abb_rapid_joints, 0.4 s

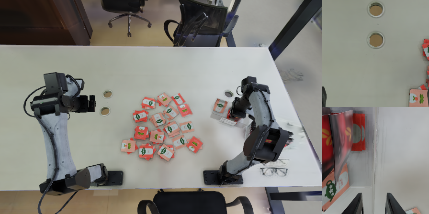R joints -13 98 84 -75 0 98, 305 -376 134, 2 0 -100, -94 34 -2, 24. L joints 13 76 98 -84 5 10, 273 356 304, 48 1 -88, 2 -100 0, 98. Camera -88 38 969, 46 -3 -89, -1 -100 2
T_ROB_R: MoveAbsJ [-12.6,97.7,83.7,-74.8,-0.3,97.6], vmax, fine, tool0;
T_ROB_R: g_MoveTo 23.7;
T_ROB_L: MoveAbsJ [12.7,76.1,97.8,-83.5,5.4,10.3], vmax, fine, tool0;
T_ROB_L: g_MoveTo 98.2;

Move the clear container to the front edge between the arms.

T_ROB_R: MoveAbsJ [-11.8,96.2,81.5,-73.1,0.3,99.8], vmax, fine, tool0;
T_ROB_R: g_MoveTo 24.3;
